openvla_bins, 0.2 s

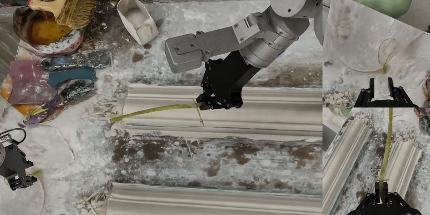R 74 -11 743, -43 51 74, -34 -86 39, 7. L -268 129 893, 20 34 92, -34 -86 39, 27. Camera 866, -20 -33 -92

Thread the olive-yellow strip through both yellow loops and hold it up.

128 128 128 128 128 128 11 128 128 128 128 128 128 100
